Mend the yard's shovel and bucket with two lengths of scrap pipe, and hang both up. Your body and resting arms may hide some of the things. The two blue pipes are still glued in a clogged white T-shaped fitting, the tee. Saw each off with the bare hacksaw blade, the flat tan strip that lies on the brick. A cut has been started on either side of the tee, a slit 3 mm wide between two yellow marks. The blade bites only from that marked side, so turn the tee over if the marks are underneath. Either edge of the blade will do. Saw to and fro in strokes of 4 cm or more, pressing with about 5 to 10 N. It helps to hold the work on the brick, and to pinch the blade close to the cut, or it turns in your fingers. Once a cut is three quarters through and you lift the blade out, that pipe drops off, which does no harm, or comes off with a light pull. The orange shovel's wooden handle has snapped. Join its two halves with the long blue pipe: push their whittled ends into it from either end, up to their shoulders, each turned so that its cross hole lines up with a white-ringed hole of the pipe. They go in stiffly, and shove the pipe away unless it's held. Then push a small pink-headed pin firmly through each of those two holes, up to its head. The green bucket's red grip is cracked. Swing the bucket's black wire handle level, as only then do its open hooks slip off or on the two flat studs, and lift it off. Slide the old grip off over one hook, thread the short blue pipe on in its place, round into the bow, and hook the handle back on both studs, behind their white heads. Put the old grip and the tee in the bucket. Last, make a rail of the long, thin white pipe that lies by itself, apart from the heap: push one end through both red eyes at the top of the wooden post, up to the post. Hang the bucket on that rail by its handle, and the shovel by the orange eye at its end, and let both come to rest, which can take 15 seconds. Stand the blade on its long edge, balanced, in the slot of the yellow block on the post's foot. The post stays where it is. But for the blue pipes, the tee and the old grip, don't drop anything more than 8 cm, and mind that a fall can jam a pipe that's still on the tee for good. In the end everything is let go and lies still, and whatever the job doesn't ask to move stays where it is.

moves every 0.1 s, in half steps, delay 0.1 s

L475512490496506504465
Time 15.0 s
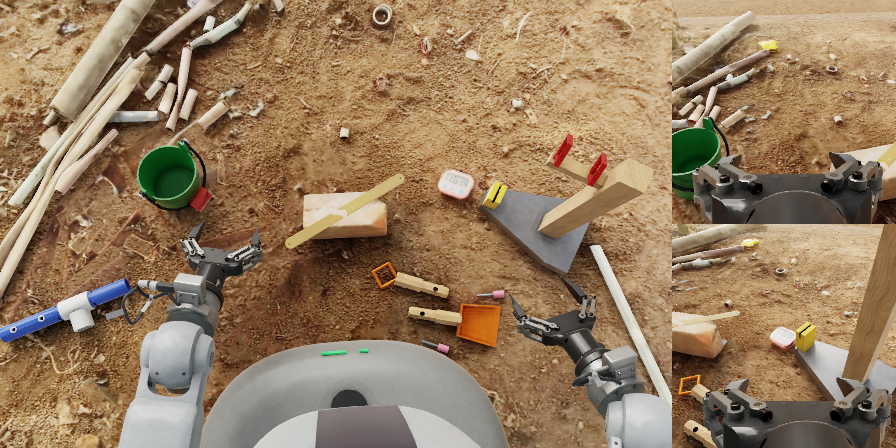C574 R592759293475561576595499531097e586686152 L455757321511557581599498488097e435703170

L449524480491514507465
L428534474489516511475e409468503
L451526480491510507492e431474505
L453524480491512509500
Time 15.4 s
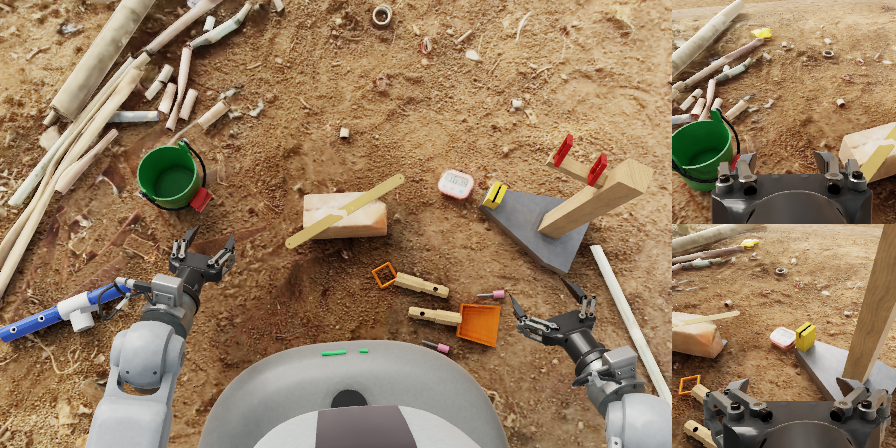C574 R592759293475561576595499531097e586686152 L444762317516563576597503478063e422698171

L448528478489516509500
L428532476489514511500
L451524482491510507500
L451524480489510507500e445468512
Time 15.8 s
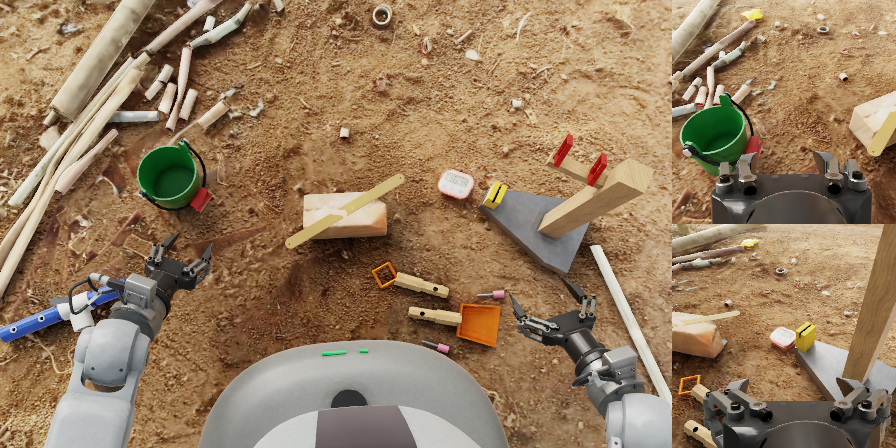C574 R592759293475561576595499531097e586686152 L434766314518568571595507469062e411693173

L444526478487514509500
L430532475487516511500
L451524480491510507500
L449524480489510507500
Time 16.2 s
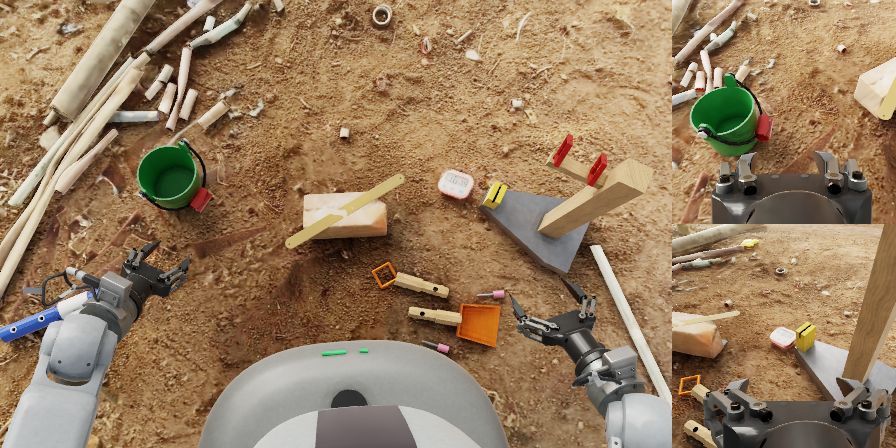C574 R592759293475561576595499531097e586686152 L423770310520574564591510460062e400686176

L446526476487516509500e446458526
L426528476485516513500e439452531
L452522478489510507500
L453522480489510507500
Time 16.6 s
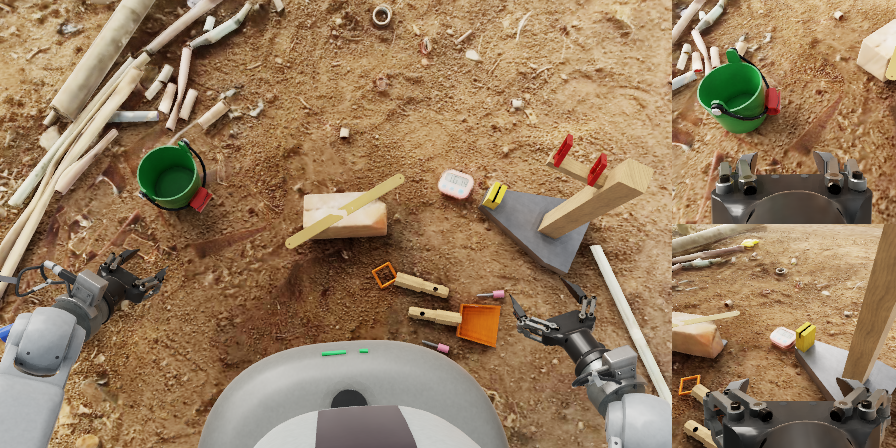C574 R592759293475561576595499531097e586686152 L412775305522581555585511449062e391678182

L444524476487514509500
L426526476485516513500
L451522482489510509500
L449520482489510507500
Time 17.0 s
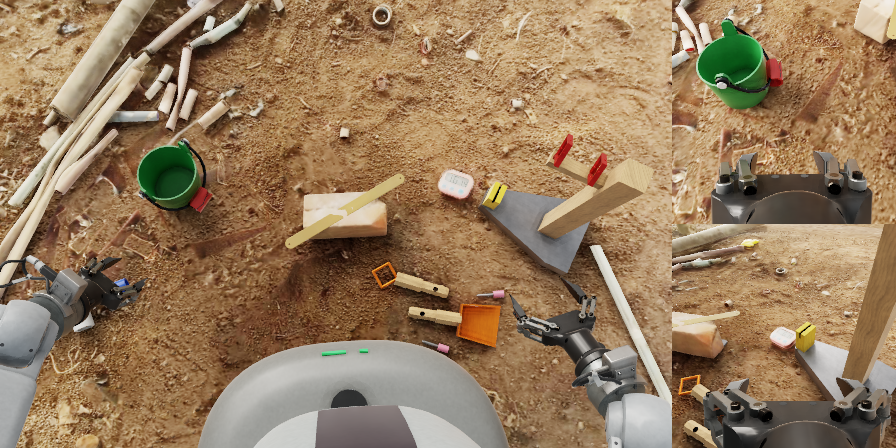C574 R592759293475561576595499531097e586686152 L402779302520586547580513441062e385673186

L446524476487514509500
L424524476487516513500
L451520480489510507500
L447520480489510509500
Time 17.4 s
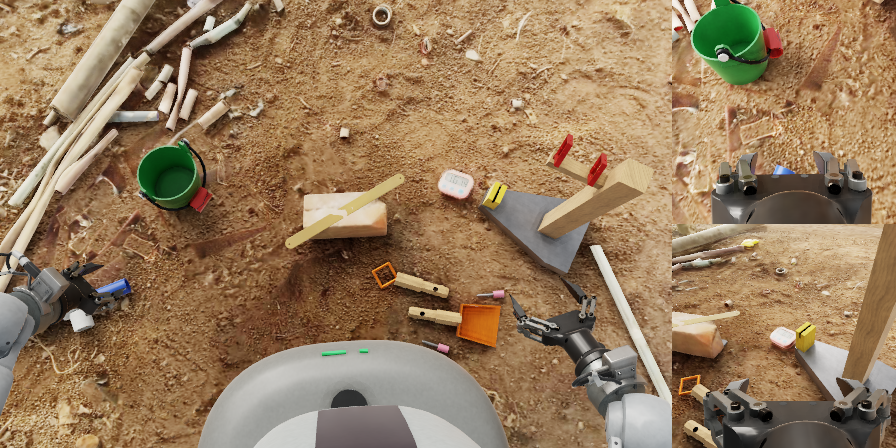C574 R592759293475561576595499531097e586686152 L391783298519591538573512433062e381669192

L444522476487514509500
L428522474485514511500
L447518480489510509500
L449518480489510509500
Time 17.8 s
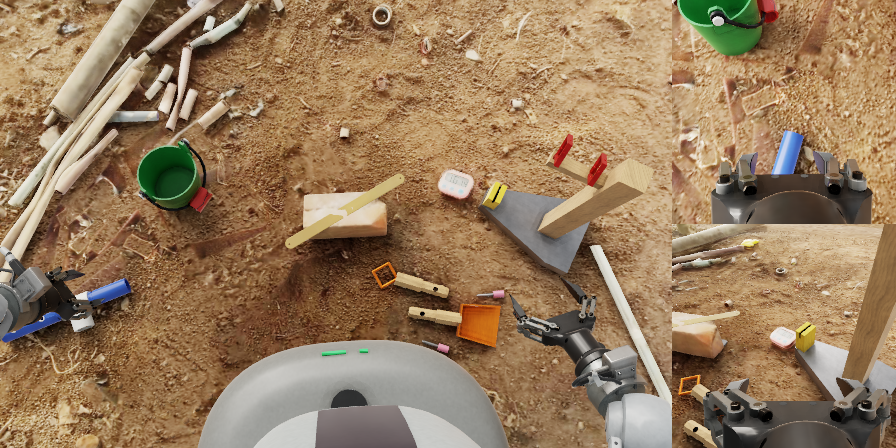C574 R592759293475561576595499531097e586686152 L379787293516595527564511424062e379666198

L444522474487514509500
L428522474485514511500
L447516480489508507500
L447516480489510509500
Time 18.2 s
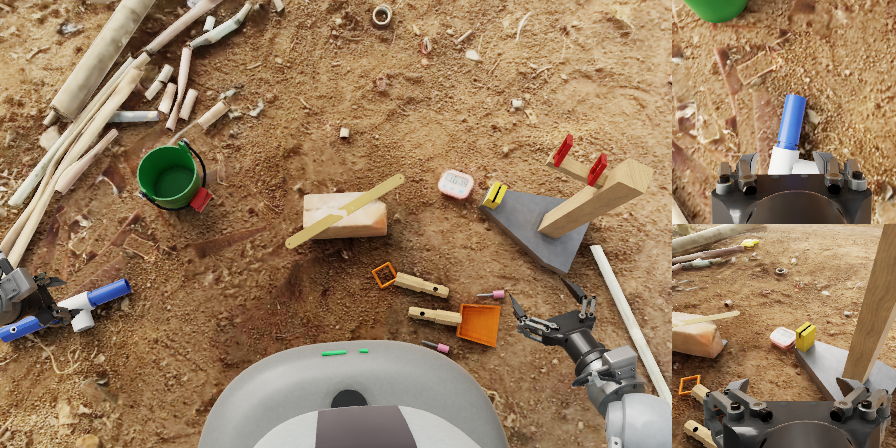C574 R592759293475561576595499531097e586686152 L368791289512598518556508418062e378667203

L440520473487514511500
L434520475487514511500
L450516478489508507500
L459514481492506505500
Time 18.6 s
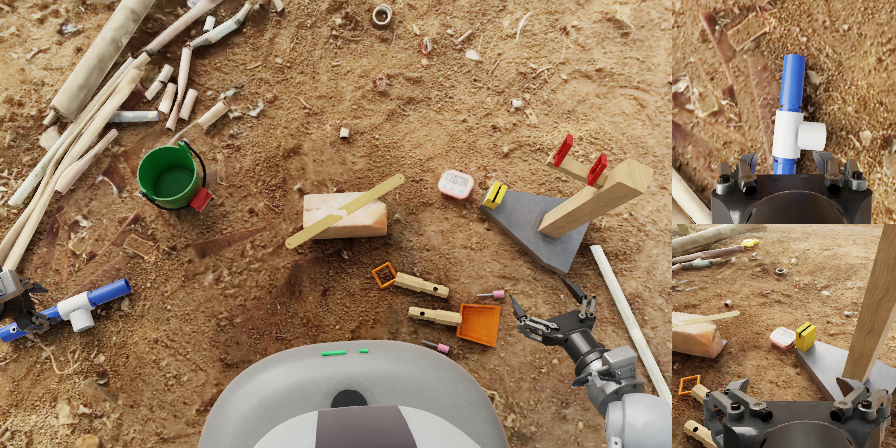C574 R592759293475561576595499531097e586686152 L357794285507599509548505413062e378668208

L463512483492508505500
L465512485492508505500
L473510488494506506500
L479508488496504504500
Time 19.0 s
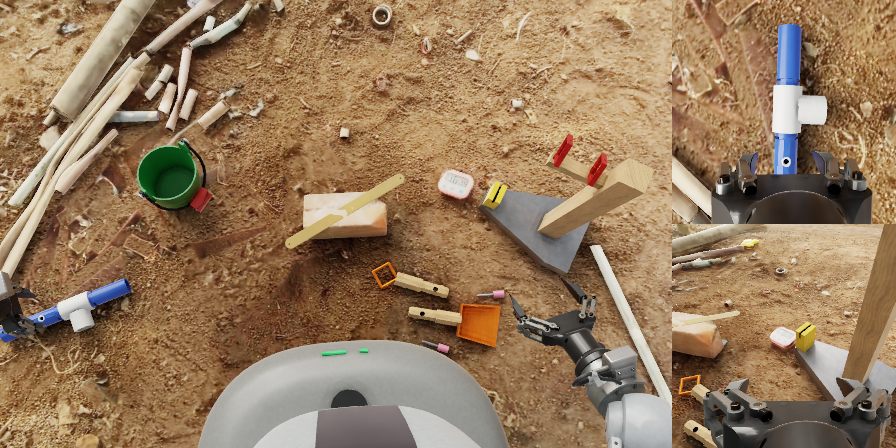C574 R592759293475561576595499531097e586686152 L351796282503600505543503410062e379669211

L485506491496504502500
L485506491496502502500
L487506493496502502500
L487506491496502502500
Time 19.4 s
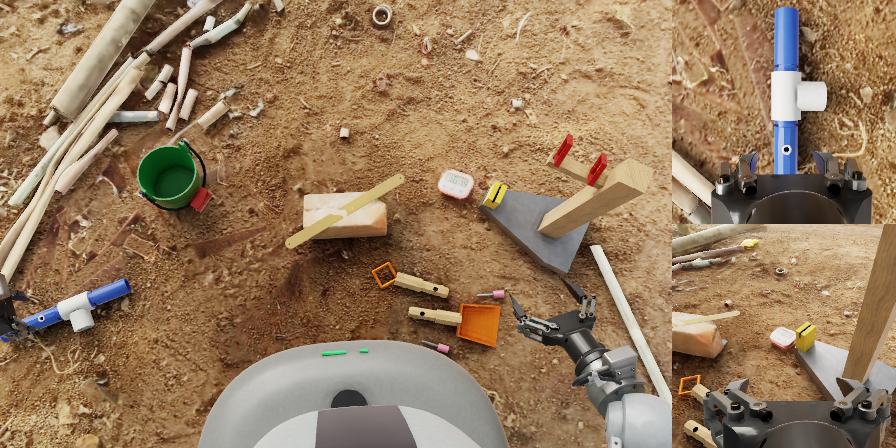C574 R592759293475561576595499531097e586686152 L348797281502600502541501409062e379670213

L487506493496502502500
L490504493
L498502496
hold
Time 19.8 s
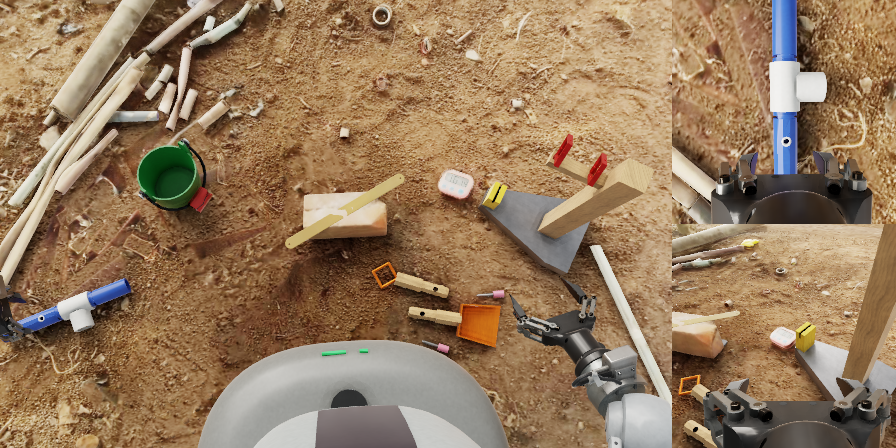C574 R592759293475561576595499531097e586686152 L347797280501600501541500409062e380672214

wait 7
L498526500502502500500
L498546500502502498500
L500540496
L492528499
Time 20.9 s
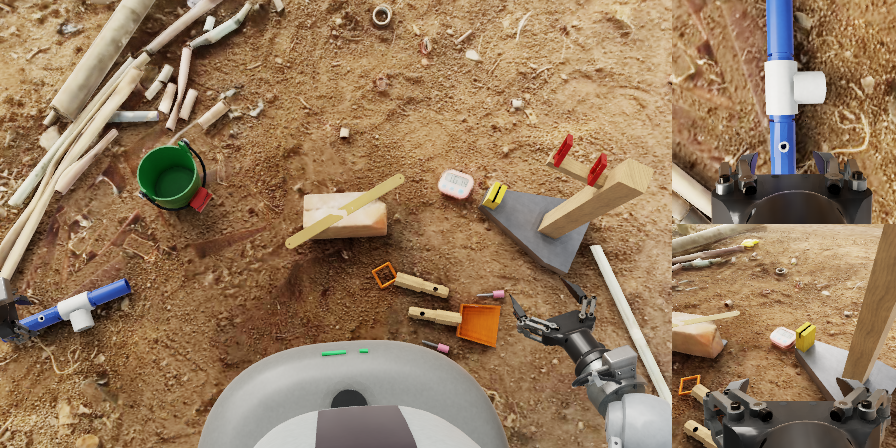C574 R592759293475561576595499531097e586686152 L348804279503600501540499408062e382675216

L492526503
L500530502
L498518502
L496512502
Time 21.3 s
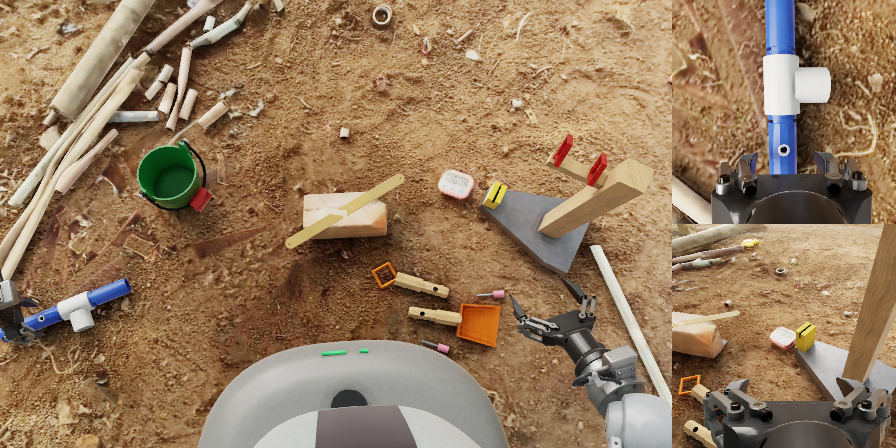C574 R592759293475561576595499531097e586686152 L347808279503600501540500408062e384679218

L496512504
L498516502
L498516504
L498516502
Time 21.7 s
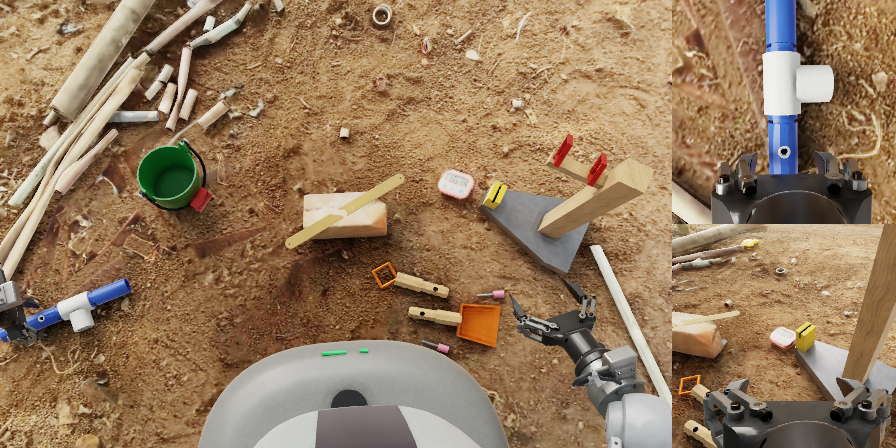C574 R592759293475561576595499531097e586686152 L347811279503600501540500408062e386680220

L498514502
L498508502500500498460
L498502504502500498460
L496500502500500500460
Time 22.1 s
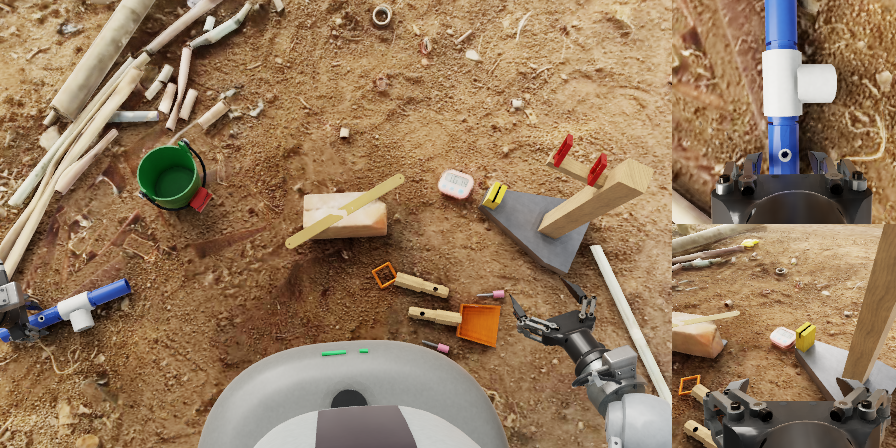C574 R592759293475561576595499531097e586686152 L347813280504600501540500408033e387682222

L498500500500500500468
L498500502500500500469
L498500502500500500469
L498500500500500500469
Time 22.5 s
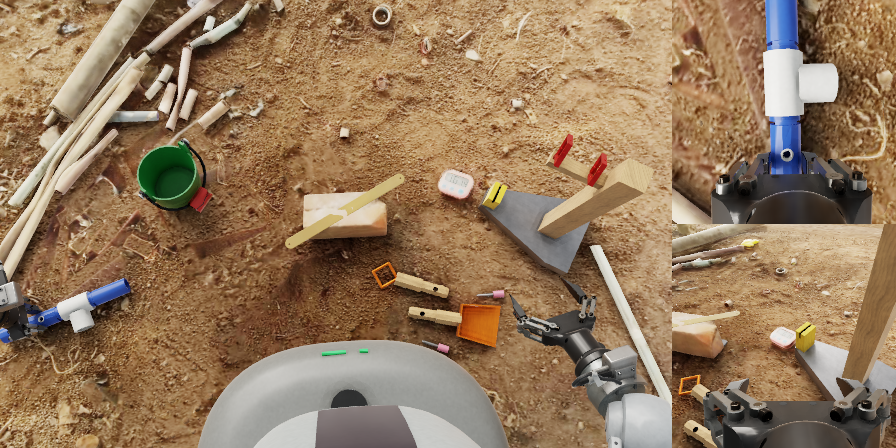C574 R592759293475561576595499531097e586686152 L347813280504600501540500408032e387682222

hold
hold
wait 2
R482500503499496510460 L502470502
R465502507496492520460 L502440502
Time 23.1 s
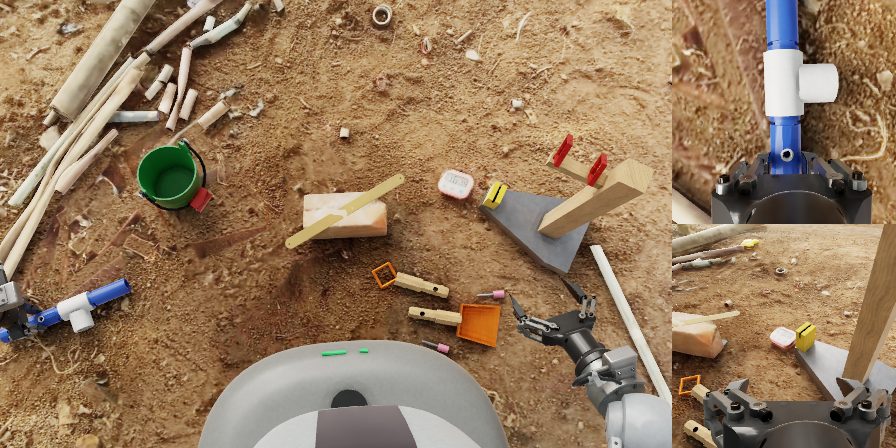C574 R590758293473560575595502532088e588687153 L347812279504600500540499408032e385680220

R461504509494490522468e542504521 L501424508
R459502511494488522487e546504524 L525430520502508498490
R455504509494486522500 L544438523502512494490
R457502511494490522500 L552444528503514492490
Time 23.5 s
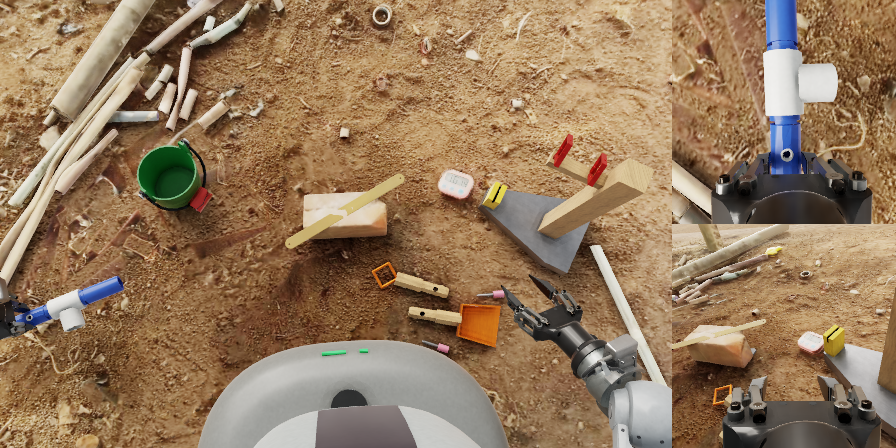C574 R581758295457557570590519539057e593688157 L350798280505600501537499407032e380672214

R455504511492490521500 L554454528502514494490
R453504512492490521500 L562464531502512494490
R453504512492490521500 L570468529500512494490
R449504512490492521500 L568470531500512494490
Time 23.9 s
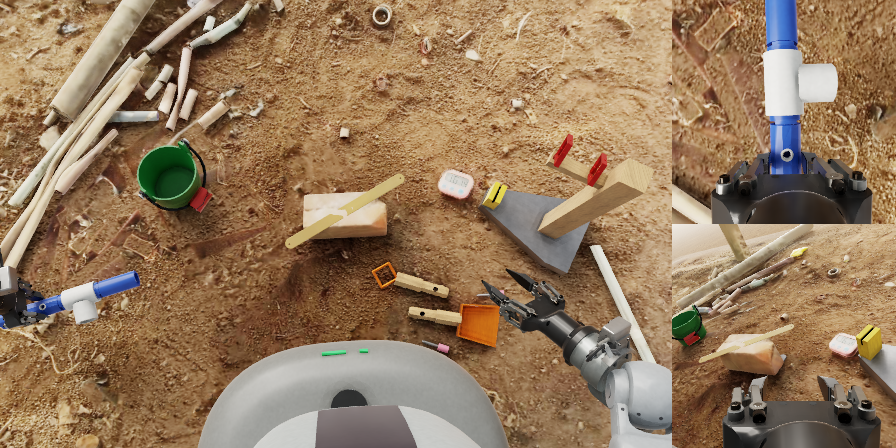C574 R570759298443552563582537544057e598693164 L363789285509600500528497404032e378667212

R447502514490492521500 L570474533502512494490
R445500514490492523500e525514538 L569476535502512494490
R443504512488492521500e527512538 L572478534502512494490
R441508510486490519500 L572478534502512494490
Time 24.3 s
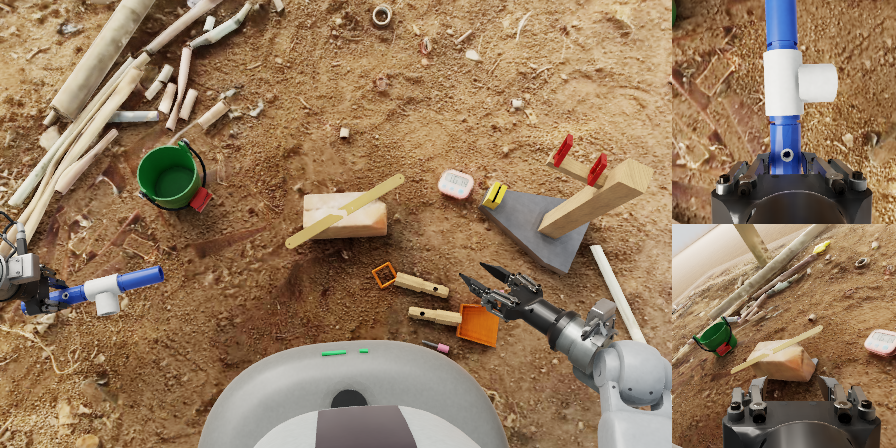C574 R561759300433547557574551544057e600696170 L374786290513599500521497402032e378667213

R439502511488492521500 L574480530502512494490
R439500511486492521500 L574480532502512496490
R435502509484494521500e515514541 L574480532502512496490
R435500511486494521500e517512541 L576482532502512494490
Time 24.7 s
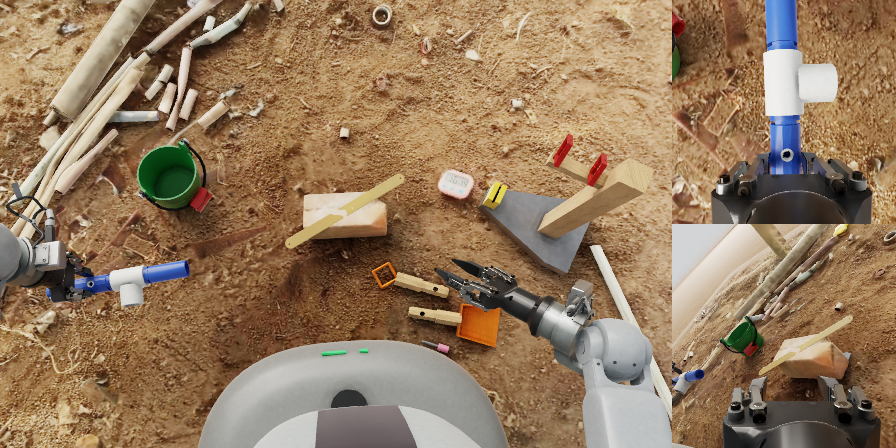C574 R548758303423541550562566542057e601700178 L388782295515599499513497401032e379669215

R434504503485492519500 L572482530502510494490
R433500505483494519500 L572480530502510494490
R431496507483496519500e505514537 L572480530502512494490
R429496507483496519500e527502542 L574480532502512494490
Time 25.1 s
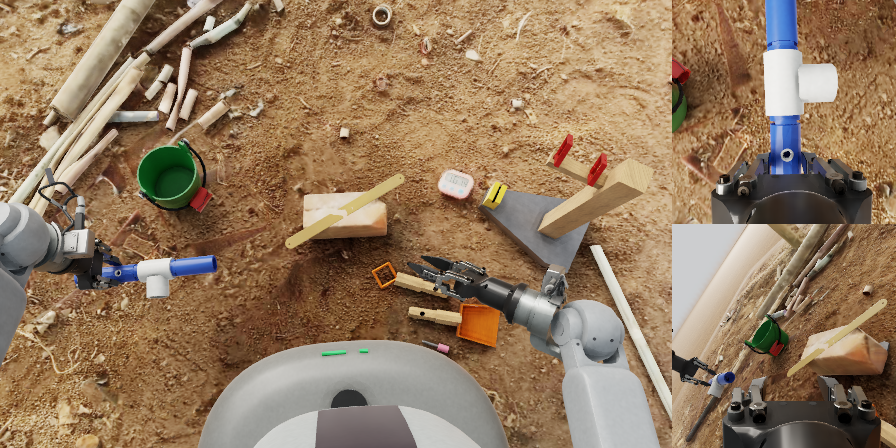C574 R535757305417535543551579535057e603703186 L402779300519598498506497400032e380672218

R430500499481494515500 L574482530502510494490e504504526
R430500497479494514500 L574480530504510494490e504502528
R430494497479494514500e550486558 L570480529504512496490
R432496495479492510500e549484564 L572480530502512496490
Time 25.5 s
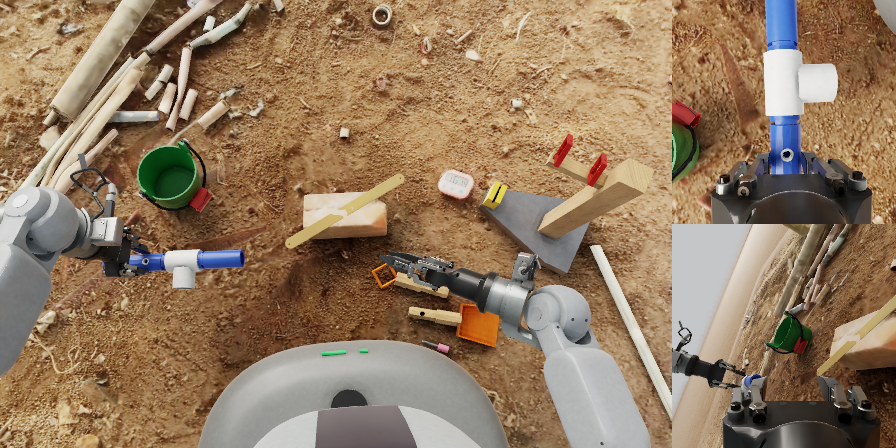C574 R521755306412529537539589524057e608703195 L415776305522598498498499400032e382674223

R432498493479492508500 L574480528500510494490
R434496495477492508500 L572480530502510494490e509504537
R438492497475494510500e533486573 L570480529502510496490e509500539
R448494498479492506500 L566480525502510496490
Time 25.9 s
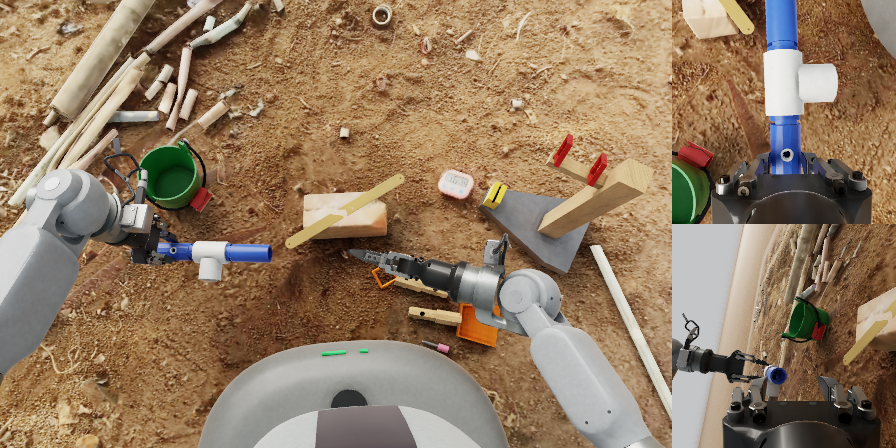C574 R507753307408527529531595510057e614701207 L429773310524597497491499400032e385677229

R467504491486494501500 L545486517502508496490
R472500496488496503500e513492539 L535488515500506498490
R472494500488494503500e514488547 L533488515500506498490e502490528
R478498502492494501500 L537488517e500486528
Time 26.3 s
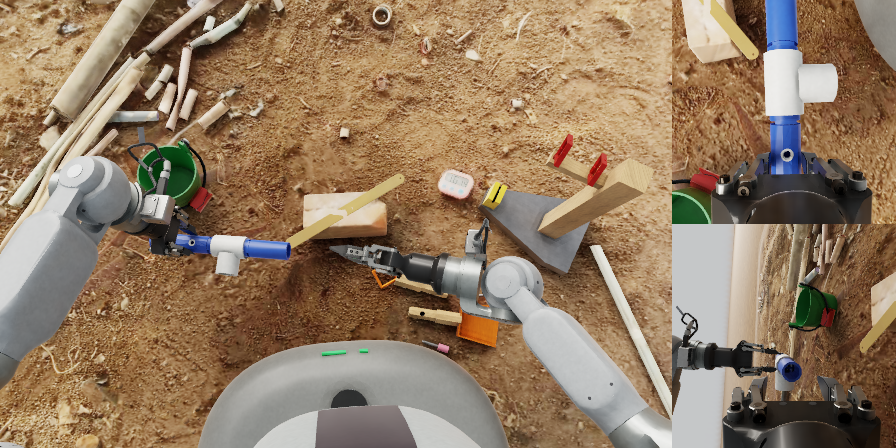C574 R501752307406527523528596502057e617700217 L438771313527596496486499401032e387678234

R482502499492496501500 L521492512502504500490
R484502499492498501500e512488533 L521492512
R488498501494498500500e515484535 L523492512
R492504497496496500500 L519492510500502498490e496486520
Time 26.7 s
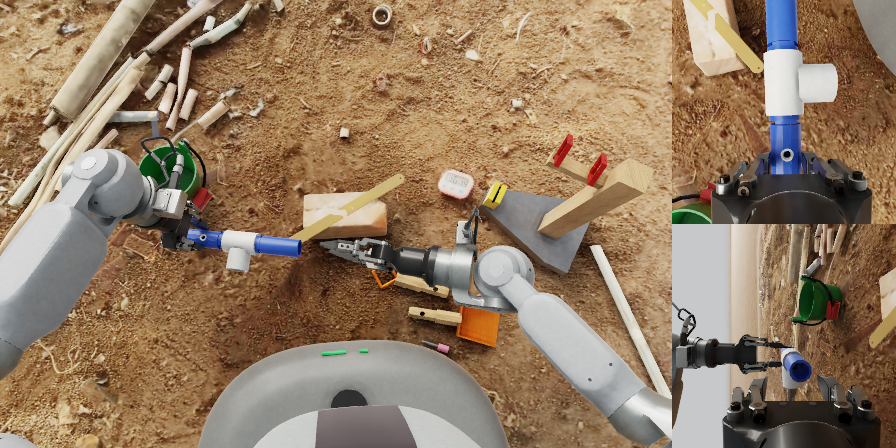C574 R497751307406527520527596498057e619698223 L442770315526596496485500401032e387677238

R490502497496496500500 L517492507e494480520
R490500499494498502500e512484531 L509492509502502500490
R488496501e517478537 L511494509
R496506496 L512494507
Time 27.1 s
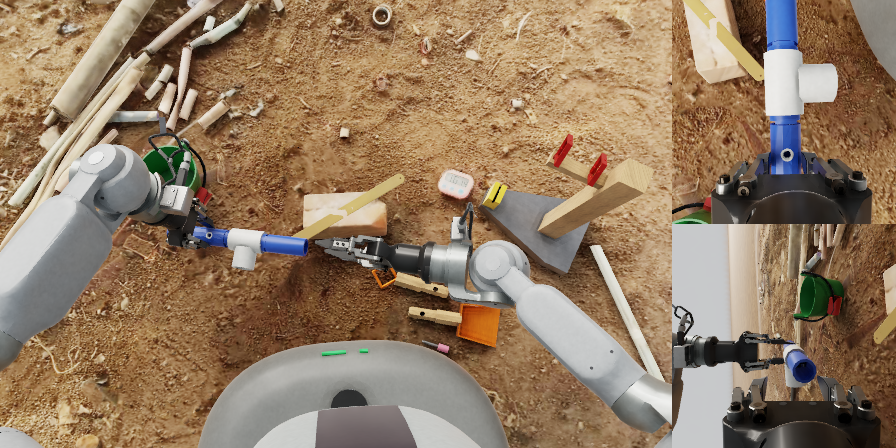C574 R495750308405526518526597495057e620696228 L444770315527596495483500401032e387675240

R500508494 L510494507
Re505492508 L504496504e495488508
Re505492508 L504496504e495488508
L500496504
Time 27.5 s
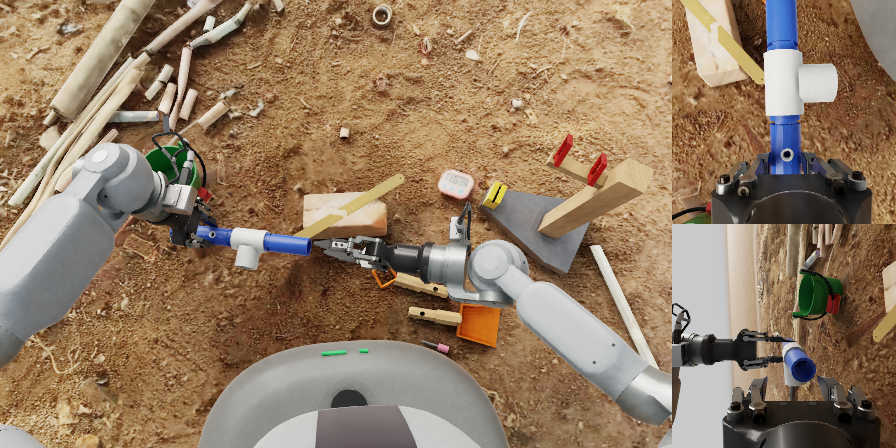C574 R495751307405527517526596495057e621695230 L445769315527596495483500401032e387674241

L502496504
L502496504
L504496504
L504496504
L504496504
L504496504
L502496504
hold
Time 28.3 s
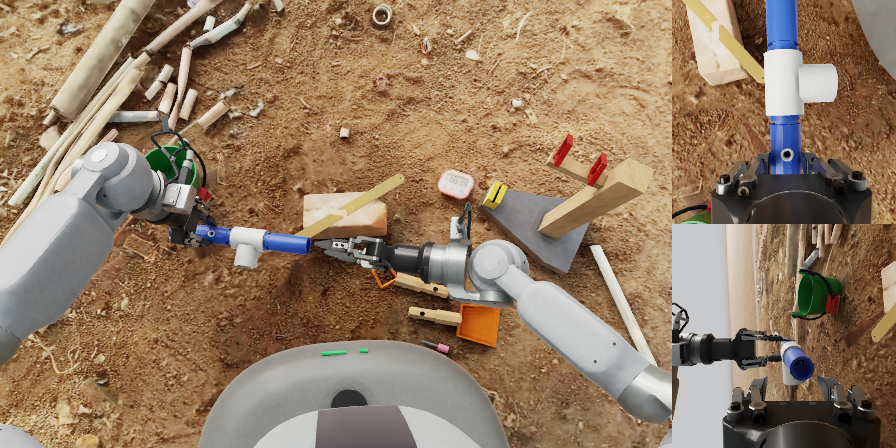C574 R495751307405527517526596495057e620695232 L445769316527596495483500401032e387674241

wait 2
R482516505504496504500
R467528510509492509500
R469528508506494506500e477508542
R472522504e489496543
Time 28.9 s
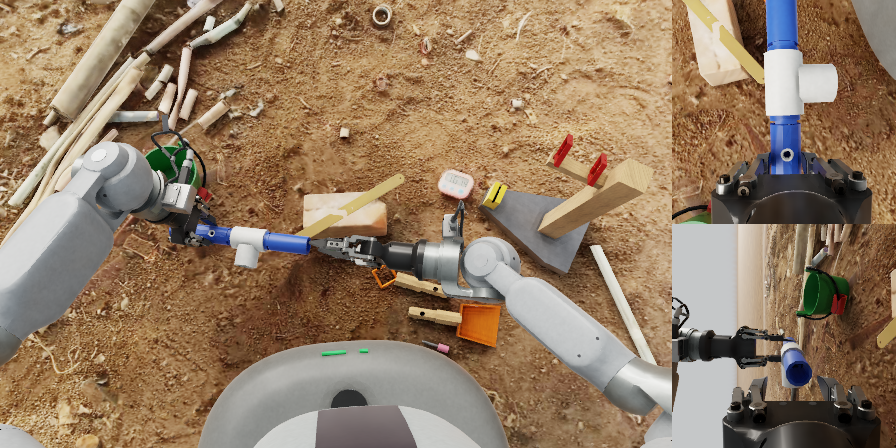C574 R491754309404522516522598500057e618697235 L445769316527596495483500401032e387674241

R472518500502498500500
R472516496
R480508498
R484504503e500488532
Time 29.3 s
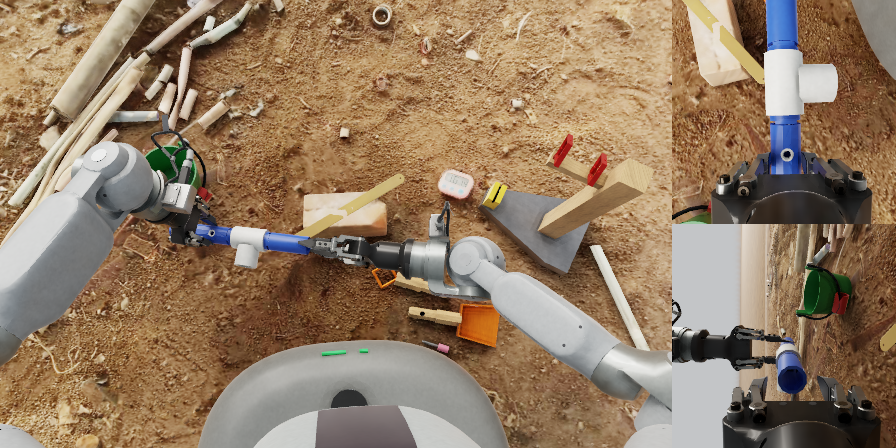C574 R487757309404522515522598501057e615697240 L445769316527596496483500401032e387674241

R484504503e501484538
R486508495
R487510493
R484504499
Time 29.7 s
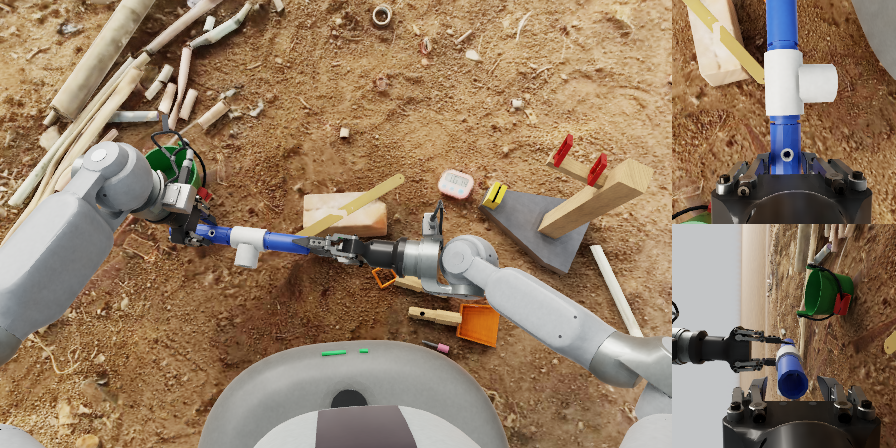C574 R484758310404522515522598501057e615695245 L445769316527596496483500401032e387674241

R482502501e494492526
R488502499e500488528
R494504494500496500460
R500506494500498500460
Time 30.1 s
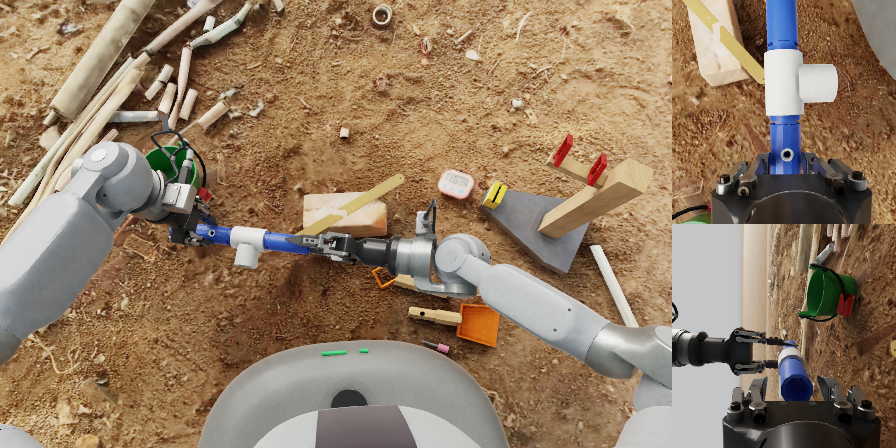C574 R482758310403521515521598501046e614694248 L445769316527596496483500401032e387674241

R500502500500500498460
R498500498500500498469
R498500498500498500469
R500500498500498500469
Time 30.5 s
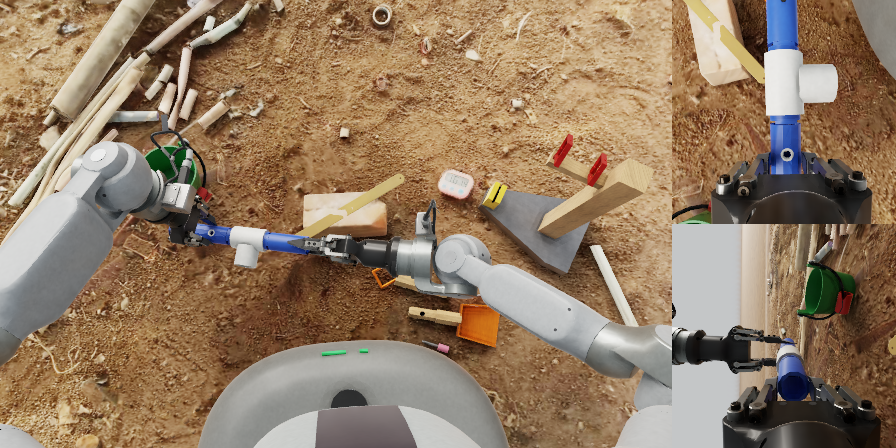C574 R482758310403521514522598501032e614694248 L445769316527596496483500401032e387674241

hold
hold
hold
hold
L500500500500502500537
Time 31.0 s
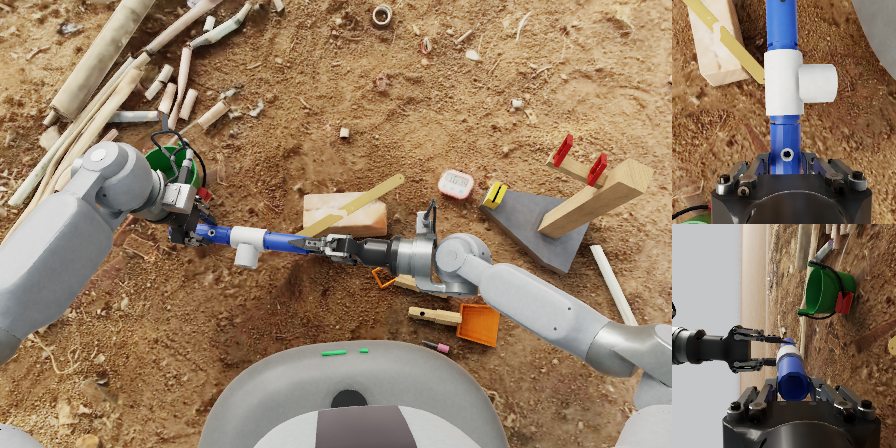C574 R482758310403521514522598501032e614694248 L445769316527596496483500401032e387674241

L502500500498502500537
L500502498498500500532
R498496502 L496504496500500500513
R498496502 L494506496
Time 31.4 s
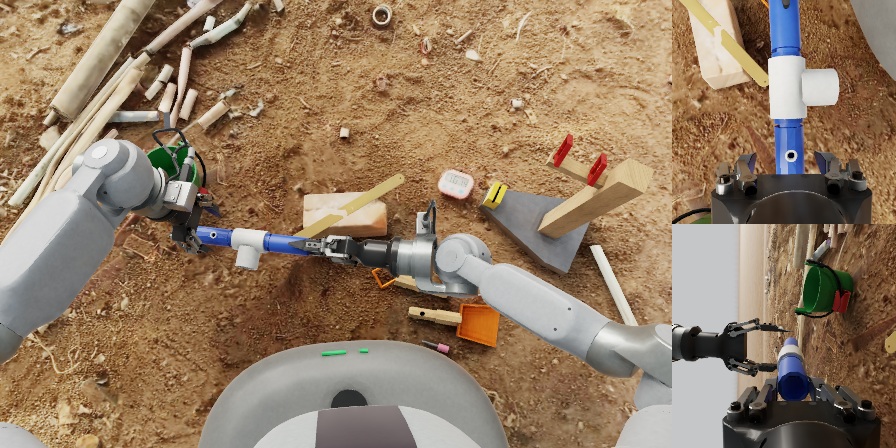C574 R482758310403522514523597501032e614694248 L446768317528596496482501402067e387674242

L496504496
R498496502 L498504496
R498496502 L498504496
R498496502539492495490 L494504496497498492500
R498498502577484490490 L490504497497498486500
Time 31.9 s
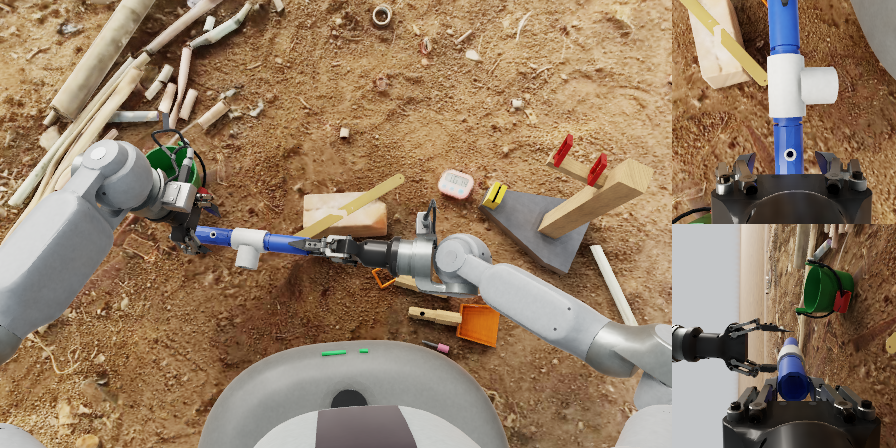C574 R482758310404522514524596513032e614694249 L447768316531595495481501402067e387674241

R498496498589480487490 L478506500497496486500
R500500496589478487490 L480506500497496484500
R500500496587478487490e502498500 L480506500497498484500e492488499
R502502498587480487490e500502494 L478506500497498484500e492486501
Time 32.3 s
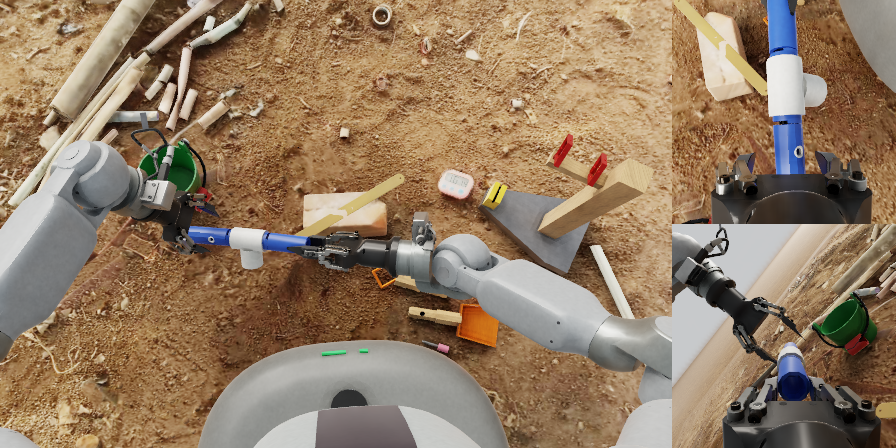C574 R482758310403523513525563573032e615692251 L445768316543590494483502402067e386673240

R500498502589482489490 L478504500497498486500
R500496504589482487490 L480506500495496486500
R500498500589480487490 L480504500495496484500
R500496500587480487490 L482506499495498484500
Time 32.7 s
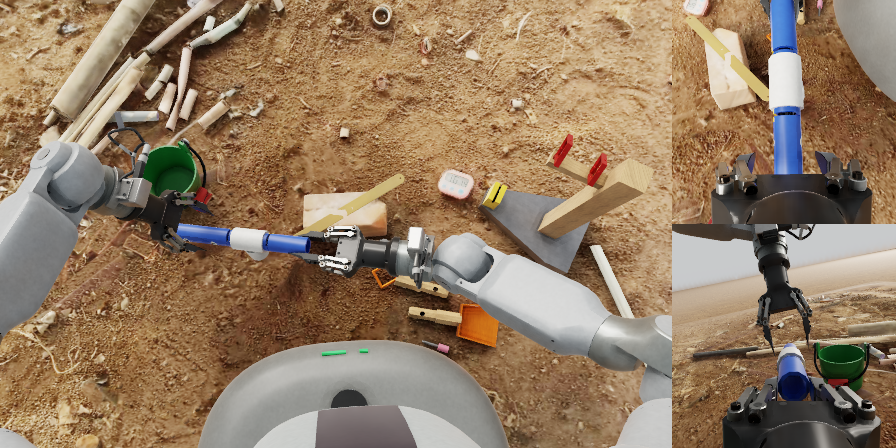C574 R482758310404523514515501599032e615692251 L442767317554584493484502401067e385672240

R500498500589480487490e499506490 L480508496495498484500
R502494500589480489490e499510484 L482506499497498484500e501496510
R500490506587482491490 L484508497497496492500e497488510
R497490508587482491490 L486508499
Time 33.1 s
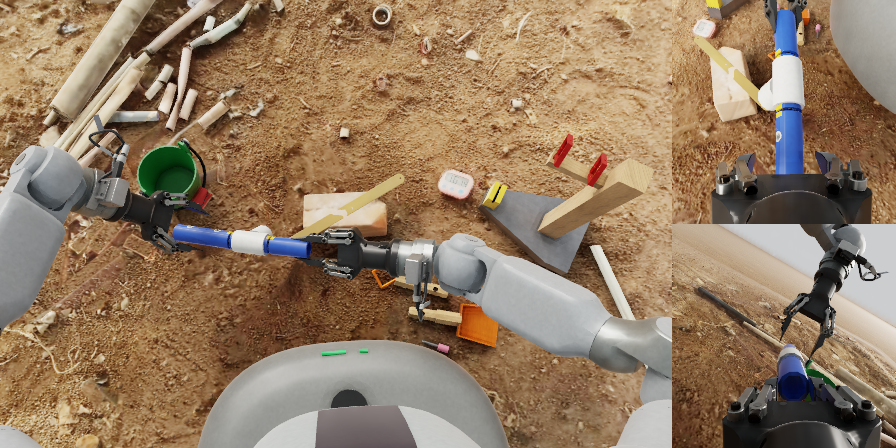C574 R482758310404524514496438578032e615692250 L440768317563578492485502401067e386673241

R498492502589480489490 L494504498
R498492502587480489490 L496502500
R498492500587480491490 L496502500
R498492500589478491490 L496502498
